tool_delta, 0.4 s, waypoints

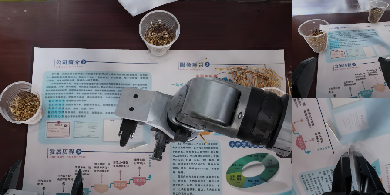R 24 726 150, -24 97 -3, 25 9 96, 6. L -139 661 84, 16 35 92, 99 -1 -17, 81. Camera 742, 0 96 28, 100 0 0

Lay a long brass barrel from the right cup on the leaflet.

R480511444502489491502 L500500500
